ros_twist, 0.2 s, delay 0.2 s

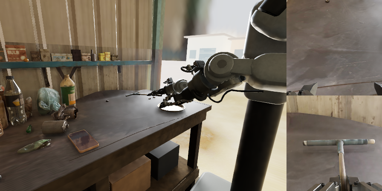R 712 -22 50, 93 5 -37, 5 -100 0, 12. L 295 330 143, 78 -22 -59, -29 -96 -2, 89. Camera -45 863 355, 65 -71 -26, -73 -68 1

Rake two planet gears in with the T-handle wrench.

right_twist: {linear: {x: 0.015, y: 0.011, z: -0.067}, angular: {x: 0.00, y: 0.00, z: 0.00}}
right_gripper: {position: 0.000}
left_twist: {linear: {x: 0.000, y: 0.000, z: 0.000}, angular: {x: 0.00, y: 0.00, z: 0.00}}
left_gripper: {position: 0.089}
